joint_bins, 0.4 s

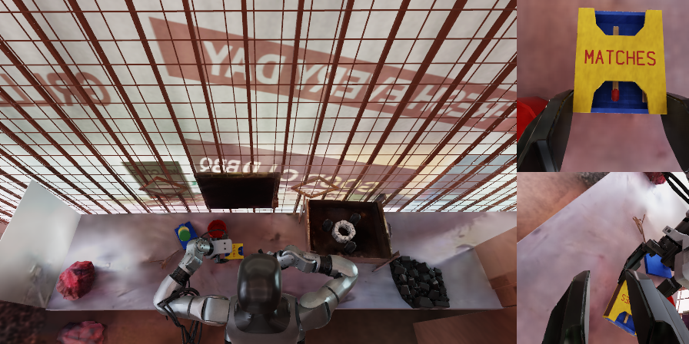R joints -64 -53 47 -46 24 20 46, 141 60 184, -20 84 -51, 71 48 52, 24. L joints -20 73 -7 -29 -16 36 -67, 231 156 88, 16 -52 -84, -99 -11 -11, 60. Camera -89 0 1191, 54 3 -84, 4 -100 -2

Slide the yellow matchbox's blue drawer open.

96 108 127 134 88 86 173 76 29 91 52 161 162 111 77 166
